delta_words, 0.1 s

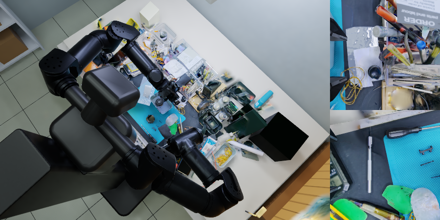R 42 1171 123, -2 100 3, 86 1 51, 68. L 45 1168 424, 16 98 13, 63 0 -78, 58. Camera 1234, 0 96 29, 100 0 0

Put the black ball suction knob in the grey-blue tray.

R right 7 up 3 near 13 cw 3 tipright 1 close 1 L right 19 down 1 near 1 tipaway 2 ccw 1 tipright 2 close 1
